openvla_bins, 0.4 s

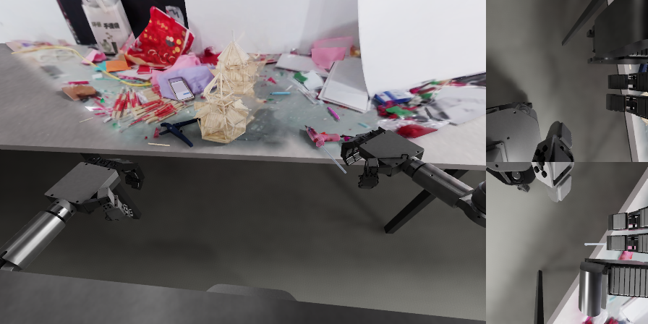R 346 28 679, 0 64 77, -12 76 -64, 68, tips -59 -53 144, -78 -132 143, -54 -150 141, -6 -90 64. L -302 97 606, 24 68 70, -19 -67 72, 68, tips -58 73 135, -70 148 128, -49 176 130, -11 105 32. Base. Head 5 50. Camera 679, -1 -64 -76

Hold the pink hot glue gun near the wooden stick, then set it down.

128 128 128 128 128 128 143 128 128 128 128 128 128 128 128 128 128 128 128 128 128 128 128 128 128 139 128 128 128 128 128 128 128 128 128 128 128 128 144 130 127 128 128
